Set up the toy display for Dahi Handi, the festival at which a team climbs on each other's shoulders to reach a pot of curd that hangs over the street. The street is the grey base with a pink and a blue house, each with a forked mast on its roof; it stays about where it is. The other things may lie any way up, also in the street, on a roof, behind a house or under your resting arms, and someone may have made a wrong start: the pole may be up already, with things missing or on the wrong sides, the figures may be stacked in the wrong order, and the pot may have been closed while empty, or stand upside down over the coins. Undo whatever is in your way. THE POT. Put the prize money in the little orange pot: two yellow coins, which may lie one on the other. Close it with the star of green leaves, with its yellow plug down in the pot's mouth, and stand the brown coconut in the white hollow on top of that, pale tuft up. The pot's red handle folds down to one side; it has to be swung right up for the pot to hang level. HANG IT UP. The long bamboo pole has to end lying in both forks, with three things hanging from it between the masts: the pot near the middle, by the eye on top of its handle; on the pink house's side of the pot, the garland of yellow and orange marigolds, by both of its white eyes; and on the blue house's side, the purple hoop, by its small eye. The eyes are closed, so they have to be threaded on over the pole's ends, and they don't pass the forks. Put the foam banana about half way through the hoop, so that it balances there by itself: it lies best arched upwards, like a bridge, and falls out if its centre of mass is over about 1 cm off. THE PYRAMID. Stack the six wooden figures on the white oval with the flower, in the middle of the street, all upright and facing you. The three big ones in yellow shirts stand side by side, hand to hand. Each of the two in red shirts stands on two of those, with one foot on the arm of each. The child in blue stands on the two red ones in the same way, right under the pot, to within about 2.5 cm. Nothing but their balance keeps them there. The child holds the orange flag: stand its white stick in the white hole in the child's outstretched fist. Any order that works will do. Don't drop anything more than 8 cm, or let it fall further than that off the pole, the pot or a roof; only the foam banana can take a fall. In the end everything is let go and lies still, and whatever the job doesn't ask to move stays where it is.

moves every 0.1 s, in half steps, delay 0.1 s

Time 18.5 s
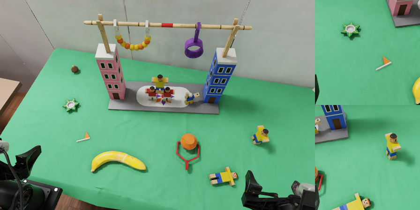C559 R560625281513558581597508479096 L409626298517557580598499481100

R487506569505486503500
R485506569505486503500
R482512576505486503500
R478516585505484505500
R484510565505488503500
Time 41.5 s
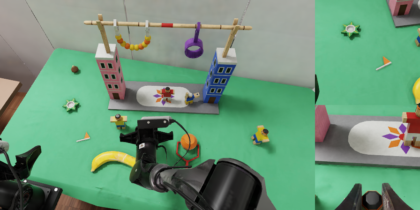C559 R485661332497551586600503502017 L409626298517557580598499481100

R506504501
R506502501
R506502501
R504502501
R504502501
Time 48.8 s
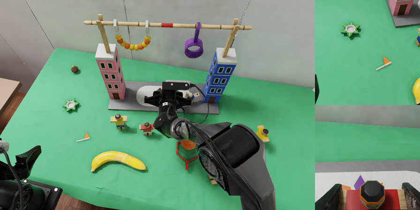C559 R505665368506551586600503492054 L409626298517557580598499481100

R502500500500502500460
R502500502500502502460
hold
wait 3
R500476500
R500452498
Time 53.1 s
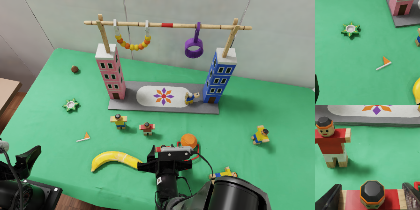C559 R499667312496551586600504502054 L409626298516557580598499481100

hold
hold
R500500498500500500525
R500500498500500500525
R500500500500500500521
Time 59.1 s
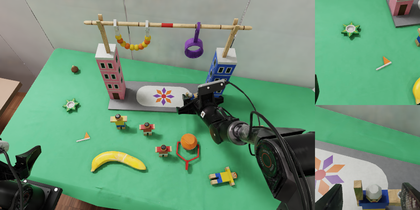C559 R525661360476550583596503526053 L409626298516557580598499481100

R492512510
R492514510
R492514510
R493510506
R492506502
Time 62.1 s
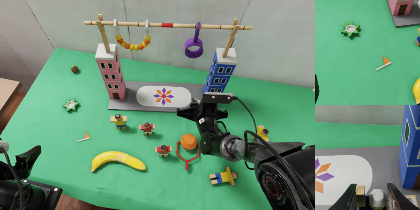C559 R531656349500550587599511493026 L409626298516557580598499481100

R560496446502532498490
R563496441502532498490
R564496437501532496490
R564498437499532496490
R565498434499534496490
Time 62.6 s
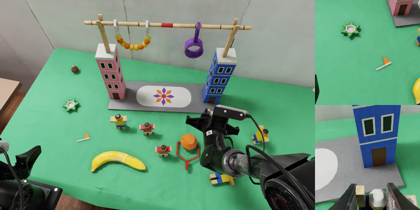C559 R543657337520551584596509472026 L409626298516557580598499481100

R565500432499534496490
R561500435499532494490
R561500433499534494490
R561500433498536492490
R551498443499532494490
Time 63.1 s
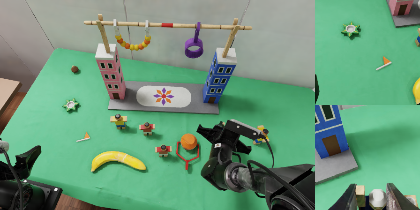C559 R554658325539552576587506451026 L409626298516557580598499481100

R548500448499536494490
R542502452499538494490
R533502464499530494490
R522510479499520494490
R512518491499512494490
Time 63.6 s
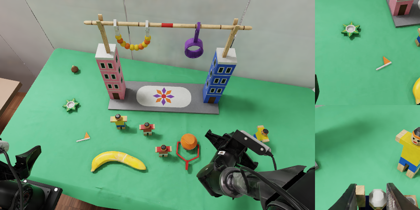C559 R561659317555552565574504433026 L409626298516557580598499481100

R507514496499508496490
R505512497502506498490
R505512497
R506514499
R504514499
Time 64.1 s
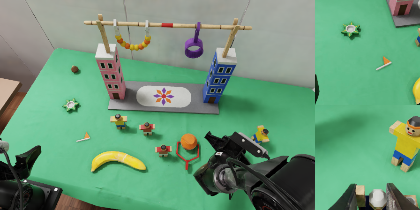C559 R562663316558553562572502431026 L409626298516557580598499481100

R504512501
R504512501
R504508501
R506502501
R506498499
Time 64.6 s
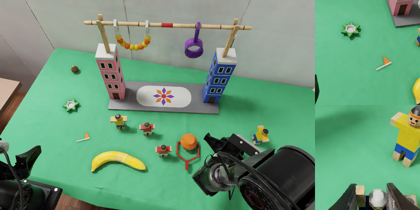C559 R561666317558552562572502431026 L409626298516557580598499481100

R506498499
R506498499
R506498499
R505498497
R505498497
R503500497
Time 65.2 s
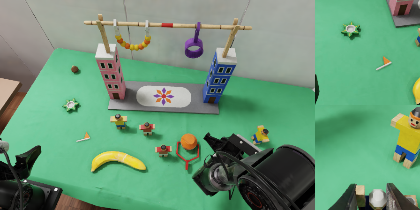C559 R562666317558551563572502431026 L409626298516557580598499481100

R503500497
hold
hold
hold
hold
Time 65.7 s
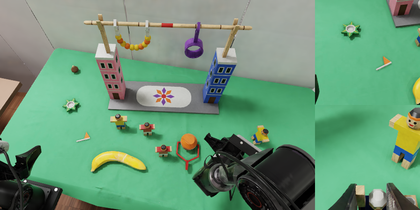C559 R562666316559551563572502431026 L409626298516557580598499481100

hold
R500500500500500500526
R500500500500500500526
R500500500500500500521
hold
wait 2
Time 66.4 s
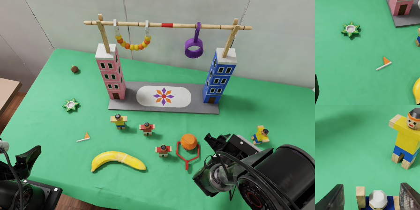C559 R562666316559551563572502431050 L409626298516557580598499481100

hold
R484488485
R469476472
R460466460
R463464453
R474476467502498516500
R482490484503494530500
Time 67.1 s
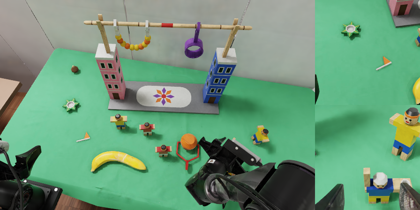C559 R555660310557551564573505432050 L409626298516557580598499481100

R477502499503490542509
R465510508505488550509
R453510519506486552508
R448508526504484552505
R446504535502484553507
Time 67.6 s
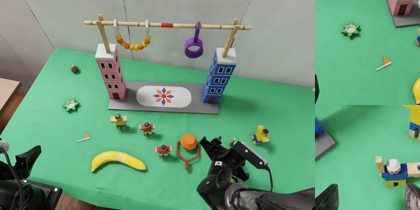C559 R550660312535563570572530437063 L409626298516557580598499481100

R446500541502486553505
R448492551500486553506
R450482562500488555500
R465472571498490554507
R478464577495492550505
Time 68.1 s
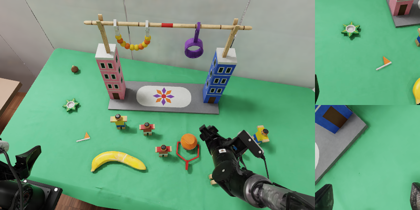C559 R543660322507570571561554441074 L409626298516557580598499481100

R504460571487498544507
R524458562480502537505
R528468541479502525506
R533480521476508512500
R550488511470516505500
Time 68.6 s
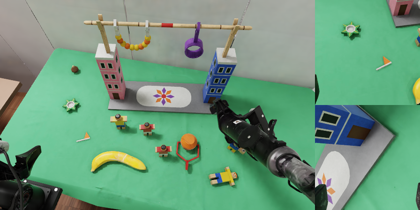C559 R547652334491576564545561435084 L409626298516557580598499481100

R548492506474516502500
R566492500470520494500
R570492492466524493500
R578496482460530488500
R583500475460532484500
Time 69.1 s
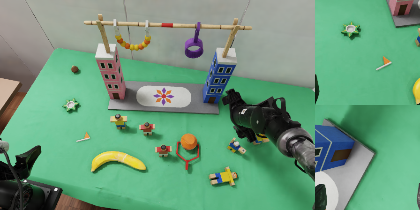C559 R560651335501588548535544418084 L409626298516557580598499481100

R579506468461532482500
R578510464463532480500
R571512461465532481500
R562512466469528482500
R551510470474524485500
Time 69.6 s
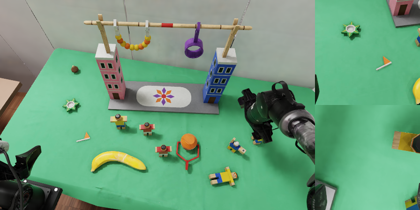C559 R575654329521595524521519404084 L409626298516557580598499481100

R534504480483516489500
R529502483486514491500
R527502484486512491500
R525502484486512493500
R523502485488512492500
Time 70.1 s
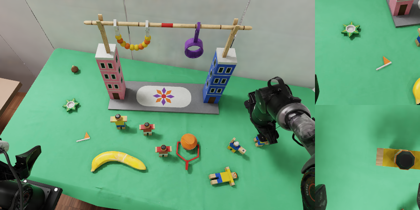C559 R580657326528595513514509401084 L409626298516557580598499481100

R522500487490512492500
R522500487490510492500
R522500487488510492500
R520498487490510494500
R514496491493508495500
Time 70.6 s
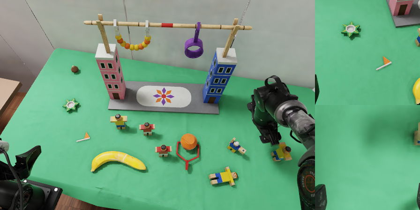C559 R583658324532594507510504401084 L409626298516557580598499481100

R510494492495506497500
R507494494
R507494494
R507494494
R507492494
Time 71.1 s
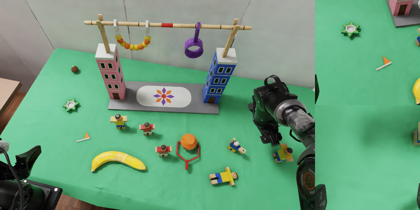C559 R584658324533594505508503400084 L409626298516557580598499481100

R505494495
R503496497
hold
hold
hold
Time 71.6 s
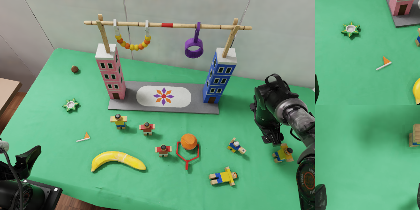C559 R585657323534594504507501400084 L409626298516557580598499481100

hold
R513494475
R524490452498502500500
R534488433
R533488435
R527492447
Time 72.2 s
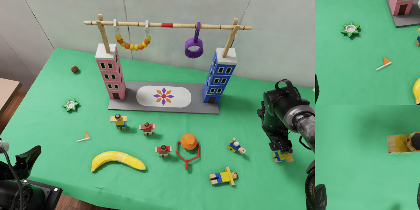C559 R590656313534594500503499400084 L409626298516557580598499481100

R516494470
R514500480502494502500
R515506486504496501500
R517508484
R513506487504496501500
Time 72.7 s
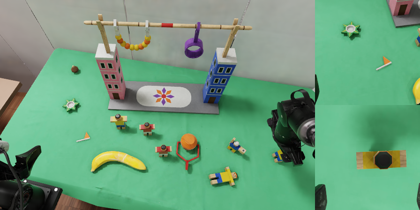C559 R594656307533594499503498400084 L409626298516557580598499481100

R512504491504494499500
R511504493504494499500
R511504493504494499500
R510504492504496499500
R509502494504496499500
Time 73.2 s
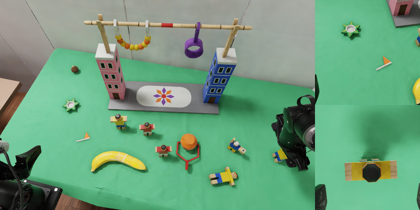C559 R597658305534594500503499400084 L409626298516557580598499481100

R503500497504496501500
R500498502504494501500
R498498502504494501500
R495500503504496501500
R495500503
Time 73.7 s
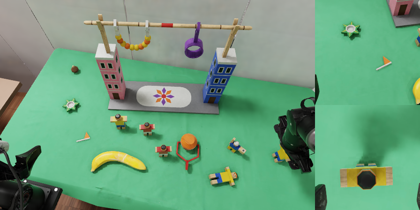C559 R598658304534594500504499400084 L409626298516557580598499481100

R495500503
R495500503
R497500503
hold
hold
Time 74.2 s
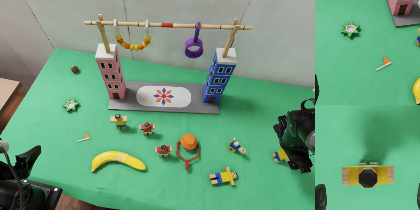C559 R598658304533594502505501400084 L409626298516557580598499481100

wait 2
R506516501
R511530504
R511528502
R513532501498498498500
R515534501
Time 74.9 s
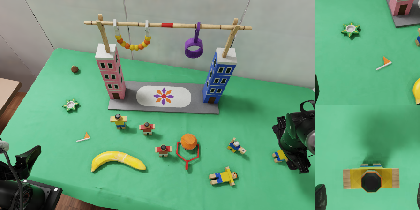C559 R599661305533594504506502400084 L409626298516557580598499481100

R515532501
R514528499
R512524499
R512524497
R510522498
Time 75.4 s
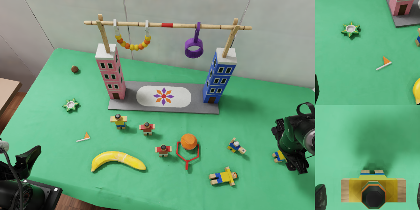C559 R601665306533594504507502400084 L409626298516557580598499481100

R510522498
R510522498
R507522496
R507516496
R505512495
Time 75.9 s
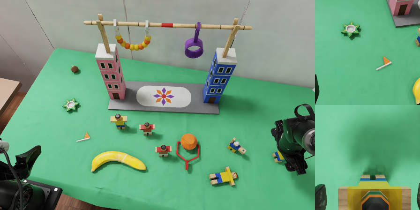C559 R601668306533594504507502400084 L409626298516557580598499481100

R505508495
R503508497
R503508497
R503506497
R503504497498502500460
R503502497498502500460
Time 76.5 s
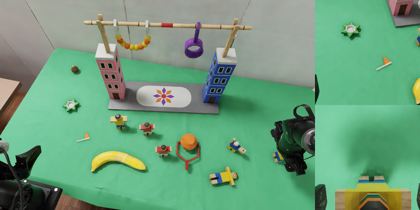C559 R602669306533594503507501400069 L409626298516557580598499481100

R502502500500500500460
R500500502500500500460
R500500502500500500460
R502500500500500500460
hold
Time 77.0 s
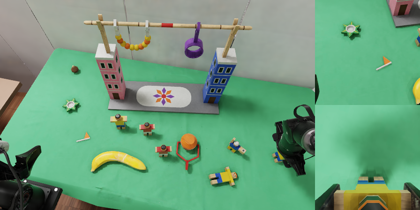C559 R602669305533594503506501400057 L409626298516557580598499481100

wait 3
R500474500
R498450502
R490432508500486498490
R478424513499472496490
R458434524499462496490
R441442538501458496490
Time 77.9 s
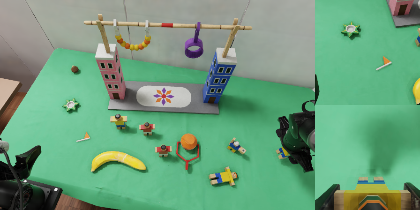C559 R600659308534594506517500401057 L409626298516557580598499481100

R444456535501466496490
R440462536502470498490
R435464539502472498490
R426464543502470498490
R443470531502478500490
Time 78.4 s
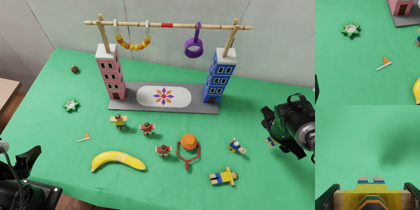C559 R588653317534593515539500408057 L409626298516557580598499481100

R443474529502480500490
R436476533502478500490
R423474540502476500490
R441480530500482500490
R440486526498482500490
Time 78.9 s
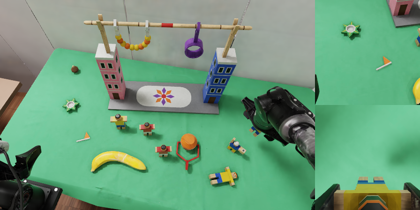C559 R575649324532592522553502415057 L409626298516557580598499481100

R432490527498480498490
R419490532500476498490
R438490524500482500490
R440492524500484498490
R434494525500482498490
